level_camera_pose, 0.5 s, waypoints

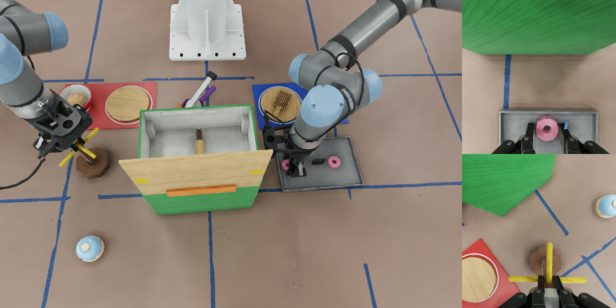R -349 670 326, 1 100 -1, -55 0 -84, 17. L 205 793 331, 0 100 0, -9 0 100, 42. Camera 810, 4 91 41, 100 -4 0
R413668331501600499445500416017 L551698333500600500491500600042

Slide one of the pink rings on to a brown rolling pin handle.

R412668332501600500445500417000 L551698333500600500491500600000
